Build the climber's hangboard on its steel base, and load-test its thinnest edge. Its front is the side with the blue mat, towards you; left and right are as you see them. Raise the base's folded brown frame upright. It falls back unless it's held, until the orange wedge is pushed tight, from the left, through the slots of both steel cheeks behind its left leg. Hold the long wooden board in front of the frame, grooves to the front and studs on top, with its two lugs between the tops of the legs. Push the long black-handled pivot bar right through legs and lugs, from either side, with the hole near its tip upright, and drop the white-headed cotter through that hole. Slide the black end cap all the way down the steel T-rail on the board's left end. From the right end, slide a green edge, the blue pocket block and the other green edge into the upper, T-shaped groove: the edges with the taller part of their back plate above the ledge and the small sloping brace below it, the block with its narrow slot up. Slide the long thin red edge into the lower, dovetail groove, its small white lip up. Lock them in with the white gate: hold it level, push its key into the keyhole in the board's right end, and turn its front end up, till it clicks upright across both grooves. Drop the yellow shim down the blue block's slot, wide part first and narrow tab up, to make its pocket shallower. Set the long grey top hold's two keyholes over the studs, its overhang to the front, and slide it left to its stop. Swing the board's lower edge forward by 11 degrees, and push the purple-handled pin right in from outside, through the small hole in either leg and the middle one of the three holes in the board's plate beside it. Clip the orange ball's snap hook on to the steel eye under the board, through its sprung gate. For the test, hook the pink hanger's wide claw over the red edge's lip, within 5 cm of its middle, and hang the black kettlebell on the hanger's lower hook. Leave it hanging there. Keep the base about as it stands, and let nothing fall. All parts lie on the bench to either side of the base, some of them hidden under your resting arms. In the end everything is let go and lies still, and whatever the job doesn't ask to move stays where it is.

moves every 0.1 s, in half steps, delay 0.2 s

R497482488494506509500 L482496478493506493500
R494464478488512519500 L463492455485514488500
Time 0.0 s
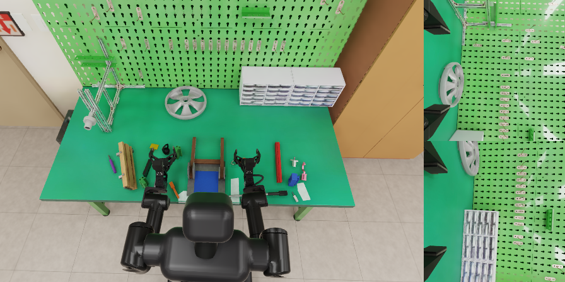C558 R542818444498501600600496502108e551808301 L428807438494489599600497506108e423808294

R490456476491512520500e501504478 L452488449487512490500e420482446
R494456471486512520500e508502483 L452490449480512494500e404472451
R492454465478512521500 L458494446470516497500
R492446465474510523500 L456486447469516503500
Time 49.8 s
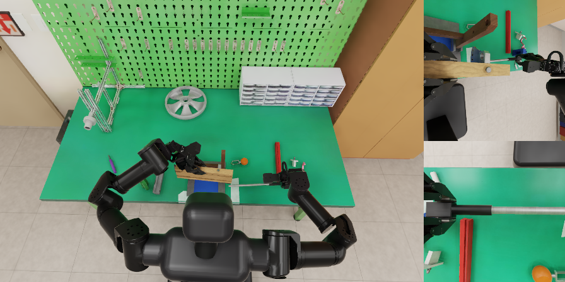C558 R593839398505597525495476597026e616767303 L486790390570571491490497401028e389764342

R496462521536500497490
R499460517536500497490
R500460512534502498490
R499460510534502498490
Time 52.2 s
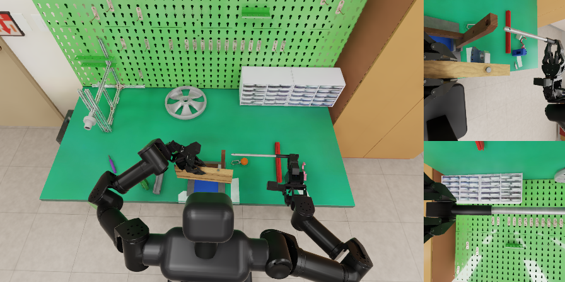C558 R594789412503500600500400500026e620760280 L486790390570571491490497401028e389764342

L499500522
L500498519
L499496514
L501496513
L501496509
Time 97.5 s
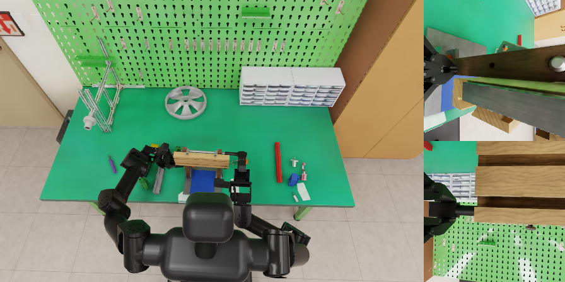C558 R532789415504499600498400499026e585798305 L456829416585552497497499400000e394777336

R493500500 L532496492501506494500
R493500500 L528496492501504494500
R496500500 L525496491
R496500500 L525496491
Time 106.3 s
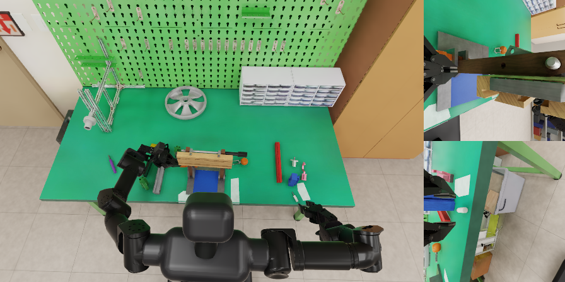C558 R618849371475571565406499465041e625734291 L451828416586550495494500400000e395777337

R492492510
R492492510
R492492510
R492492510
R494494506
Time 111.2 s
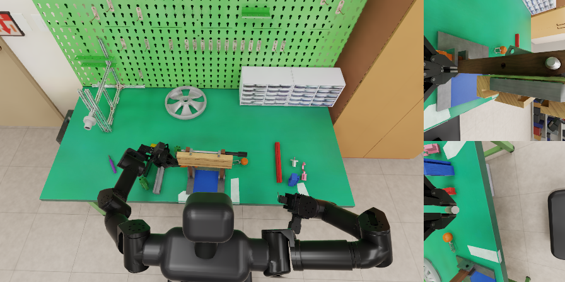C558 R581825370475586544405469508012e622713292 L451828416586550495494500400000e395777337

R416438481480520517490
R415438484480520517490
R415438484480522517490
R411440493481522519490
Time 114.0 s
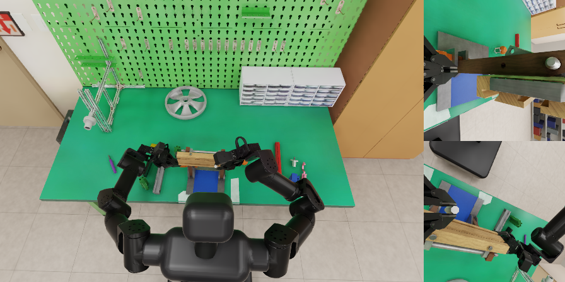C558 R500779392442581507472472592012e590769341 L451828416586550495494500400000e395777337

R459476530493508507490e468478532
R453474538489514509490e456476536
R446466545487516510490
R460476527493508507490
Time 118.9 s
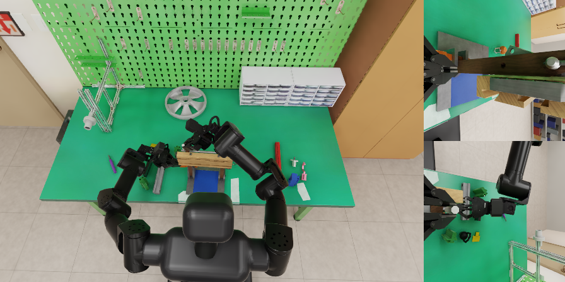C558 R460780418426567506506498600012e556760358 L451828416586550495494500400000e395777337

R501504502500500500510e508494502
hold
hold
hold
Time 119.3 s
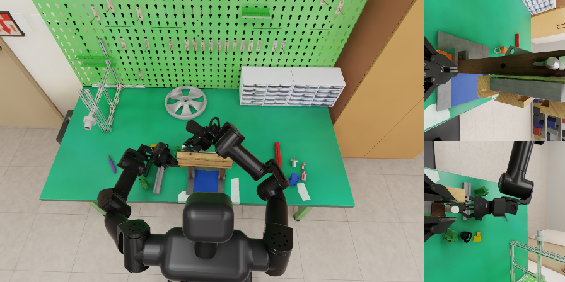C558 R460782418426567506507498600023e557761357 L451828416586550495494500400000e395777337

hold
R518482496
R536466494
R548454501
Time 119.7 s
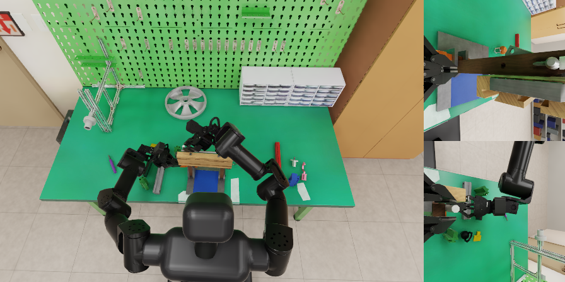C558 R461782417426567505506498600023e558760358 L451828416586550495494500400000e395777337

R547454500
R529470501
R511488503
hold
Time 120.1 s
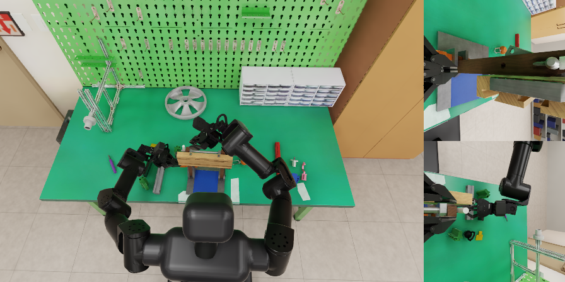C558 R469775417426567506506498600023e563758358 L451828416586550495494500400000e395777337

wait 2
L487504494510510508514
L473506486518522515508
L465508484520526518509
L461510486520524518500
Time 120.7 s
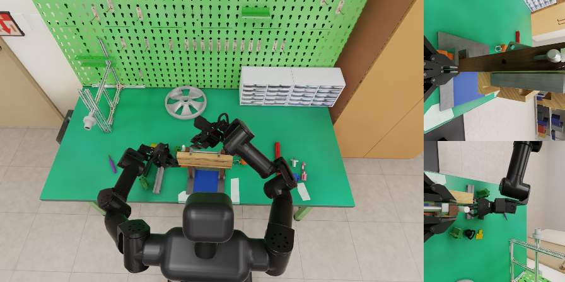C558 R470774417426567506507498600023e564757358 L450828415583554492486506401008e395776338

L463510485521524515508
L463510485521524515506
L463510485522524517510
L464508487522526517507
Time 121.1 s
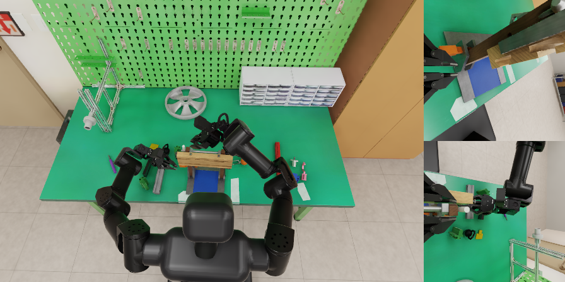C558 R470774417426567506507498600023e564757358 L444830412576564487469517406013e394774339

L462508488520526518510
L463508490520524518507
L463508493522524517510
L462508495521524515507
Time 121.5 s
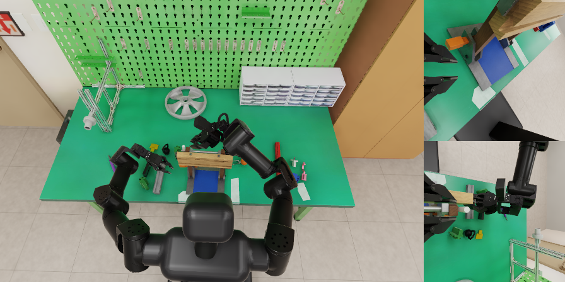C558 R470774417426567506506498600023e564757358 L436832409563576485447527419026e393771340

L462508500521524515511
L464506503522524517508
L466506507522526517506
L464506510521526515500
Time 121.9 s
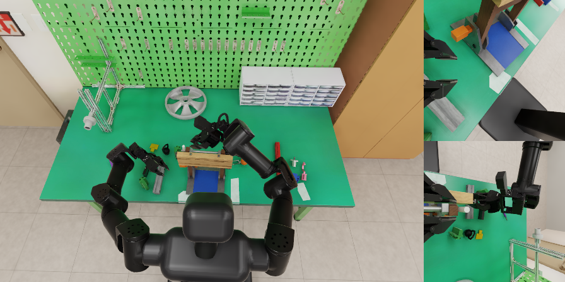C558 R470774417426567506506498600023e564757358 L429834408552584486432531433036e393769342

L463504516521524515500
L466502521521524515500
L465502526521526515500
L468500532523526514500
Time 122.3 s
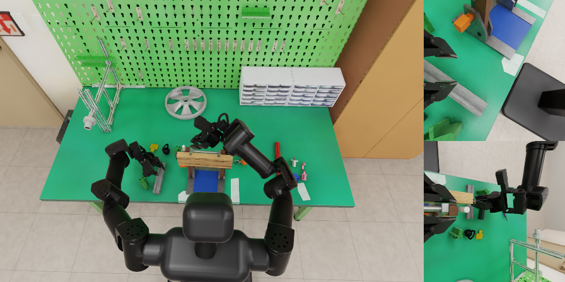C558 R470774417426567506506498600023e564757358 L421836410538592492416531455040e395764347

L467496539523524514500e505454523
L466498540524524516500
L458500538521526520500
L460502538522526517500e493474504
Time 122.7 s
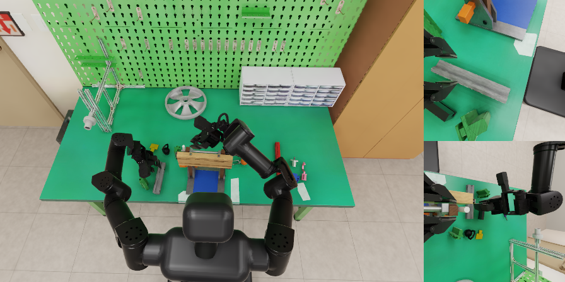C558 R470774417426567506506498600023e564757358 L415838416529596500408528474040e398757351

L464502541522526517500
L459504537520528518500
L465506531519526516500
L472504527517520513500
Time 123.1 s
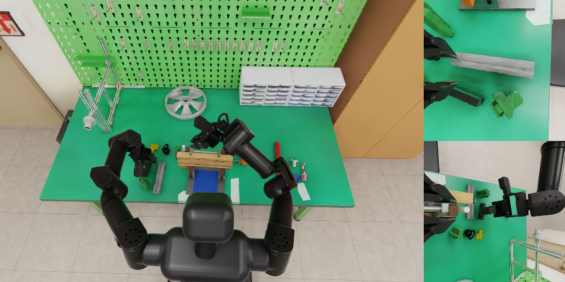C558 R470774417426567506506498600023e564757358 L406839425517598513402517498040e395753351

L475504520513516510500
L485504509506508506500
L488502507505508504500
L486502511508508505500
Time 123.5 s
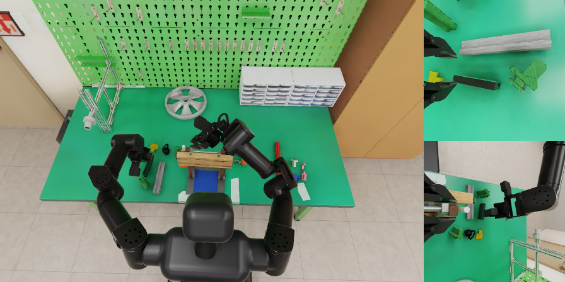C558 R470774417426567506506498600023e564757358 L402840429512597520401510510040e393752350

L486502511508508505500
L486504508506508506500
L486504508506508506500
L486504508506508506500
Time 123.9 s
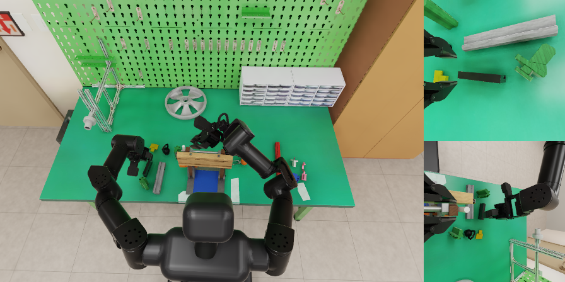C558 R470774417426567506506498600023e564757358 L400840432510597524402506516040e392752349

L487502506505506504500
L494502501
L496500500
hold
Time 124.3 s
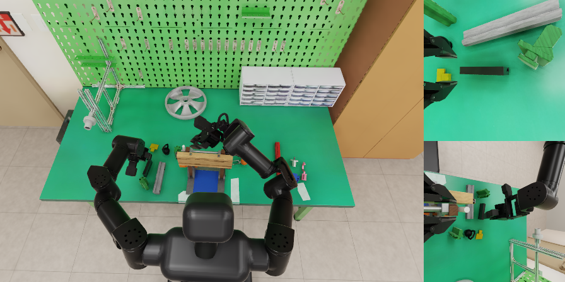C558 R470774417426567506506498600023e564757358 L398841434508596527402502521040e391752349

hold
L501528509498500504500
L503554517496500505500
L511558514
L505550509
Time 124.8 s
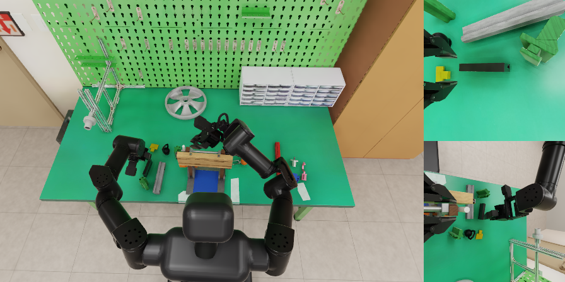C558 R470774417426567506506498600023e564757358 L398843435507596527402501521040e394753350

L500542507
L501538506
L501524502499500503467
L499510498499498503467
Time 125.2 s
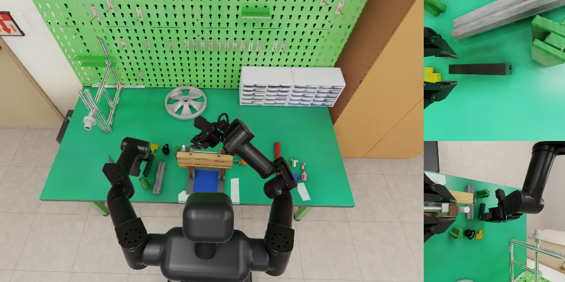C558 R470774417426567506506498600023e564757358 L399853438507596526402501521040e404757355

L499502498498500501477
L499502498499500498491
L502502499500500500491
L502502499500500500491
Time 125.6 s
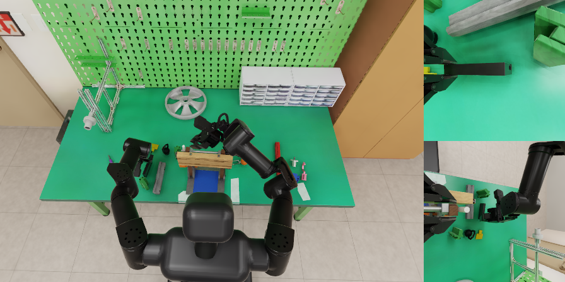C558 R470774417426567506506498600023e564757358 L399854438506597526402500521017e407758356

L501482497
L498464497
L497436502
L498422501
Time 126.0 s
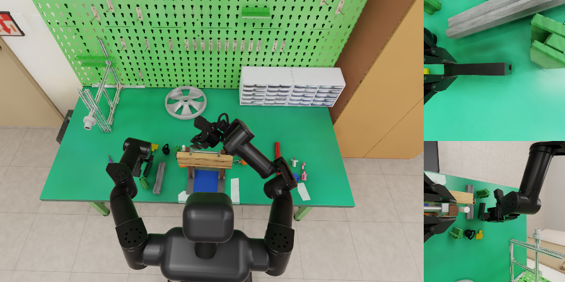C558 R470774417426567506506498600023e564757358 L399852437506597525402500521017e404756355

L499446506
L500478507
hold
hold
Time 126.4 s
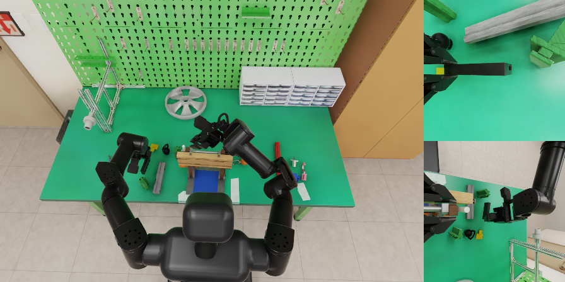C558 R470774417426567506506498600023e564757358 L399842437506597525402500521017e396752352

hold
L512470488515498498490
L513464487518498498490
L509442473524500497490
L527426467534498493490
L527412460538498493490
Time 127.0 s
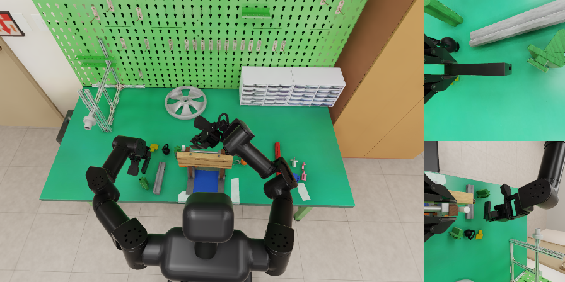C558 R470774417426567506506498600023e564757358 L402835435506593536402499520017e385752342

L524418455537498496490
L532418457539500495490
L531420455539498495490
L531422455537498496490
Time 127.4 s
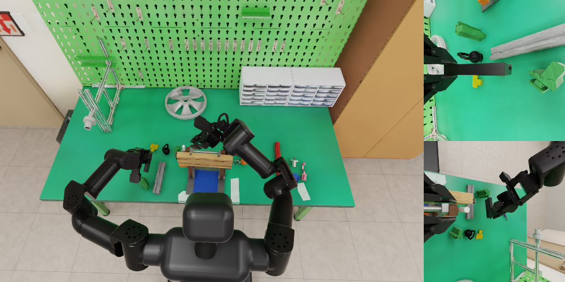C558 R470774417426567506506498600023e564757358 L407819430508580559402498517017e371750325

L533426454537498496490
L532428457537498496490
L535432457536498494490
L536436459535498495490
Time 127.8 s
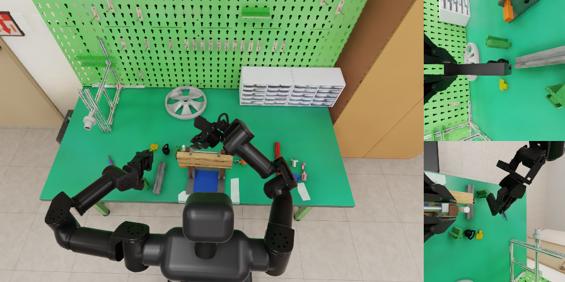C558 R470774417426567506506498600023e564757358 L413801423509559580401497514017e363743310

L536438459536498497490
L537438461537498496490
L537440461536498494490
L538440463535498492490
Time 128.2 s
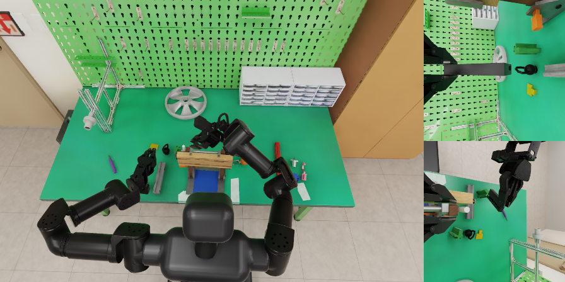C558 R470774417426567506506498600023e564757358 L420786416509534594401496511017e361739302

L540440466535498492490
L544440468536498494490
L560444479536498494490
L571446489535498492490
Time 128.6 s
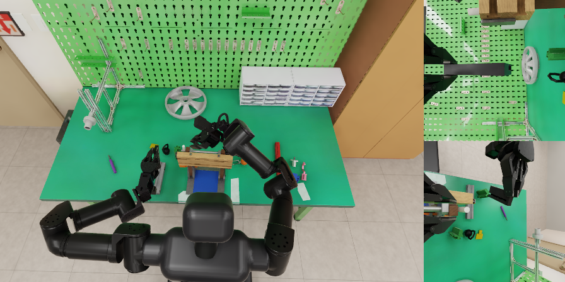C558 R470774417426567506506498600023e564757358 L429770408507502600400497508017e361743303

L563460499526500493490
L545478505517500497490
L530484507512500497490e519542519
L525486506510500496490e516536514
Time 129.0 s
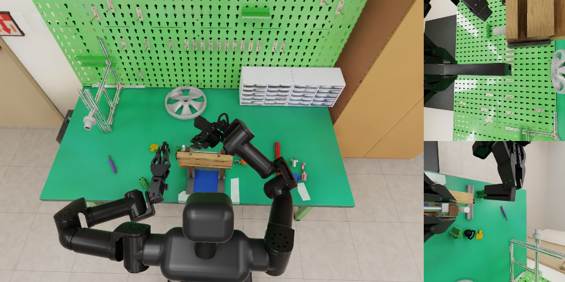C558 R470774417426567506506498600023e564757358 L440762407507484598400498506017e364752310

L518492503506498499490
L515494502506498499490
L514492503506500499490
L511492503506500499490
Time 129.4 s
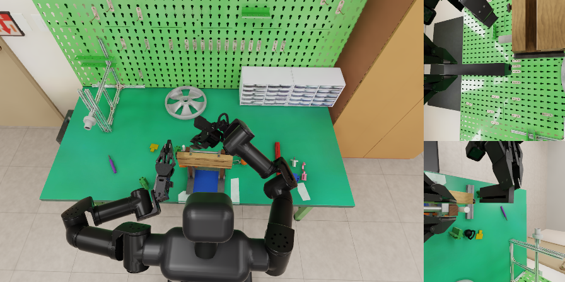C558 R470774417426567506506498600023e564757358 L445759408506477597400499506017e367758313

L511490503
L512492504504498500490
L508494502
L503496501
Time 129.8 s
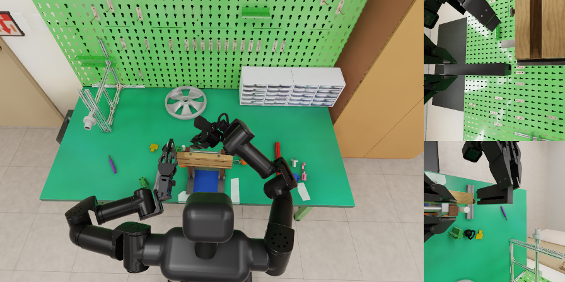C558 R470774417426567506506498600023e564757358 L447758408506474596400500506017e369761315

hold
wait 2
L499504503
L501510502
L502516503500502500490
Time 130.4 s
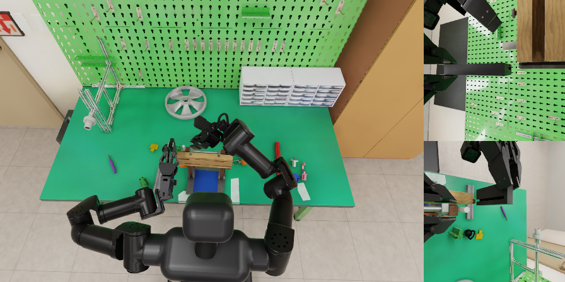C558 R470774417426567506506498600023e564757358 L448758409505473596400500505017e370762316

L502520503
L501514502497502499490
L502510499
L502510499
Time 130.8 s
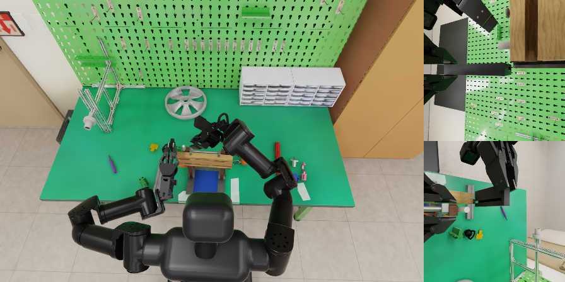C558 R470774417426567506506498600023e564757358 L448760409506473596400500506017e370763316

L502512499
L502514499
L502510499
L500510500
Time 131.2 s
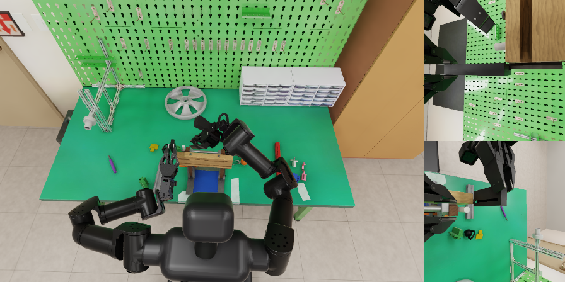C558 R470774417426567506506498600023e564757358 L448761409506473596400500506017e371764316

L500508500
L500508500
L500508500
L500508500
hold
